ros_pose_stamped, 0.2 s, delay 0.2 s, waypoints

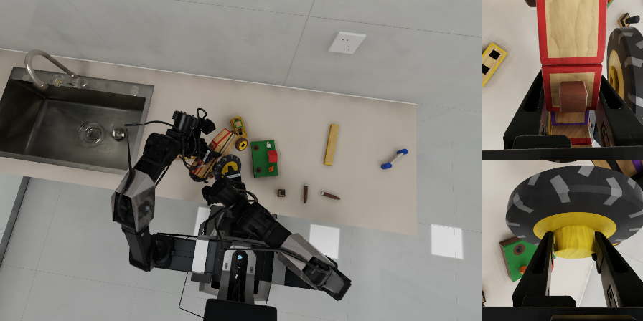R 331 71 202, 63 29 -72, 70 17 69, 34. L 395 140 197, 11 -59 -80, -52 -72 45, 31. Camera 239 20 950, 18 3 -98, 13 -99 -1
right_pose: {position: {x: 0.3305, y: 0.0710, z: 0.2023}, orientation: {x: 0.553, y: 0.744, z: 0.328, w: 0.182}}
right_gripper: {position: 0.0339}
left_pose: {position: {x: 0.3953, y: 0.1401, z: 0.1972}, orientation: {x: 0.917, y: -0.243, z: 0.137, w: 0.284}}
left_gripper: {position: 0.0314}

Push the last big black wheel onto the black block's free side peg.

right_pose: {position: {x: 0.3314, y: 0.0739, z: 0.2072}, orientation: {x: 0.549, y: 0.743, z: 0.338, w: 0.180}}
right_gripper: {position: 0.0000}
left_pose: {position: {x: 0.3977, y: 0.1404, z: 0.1951}, orientation: {x: 0.924, y: -0.175, z: 0.115, w: 0.321}}
left_gripper: {position: 0.0000}
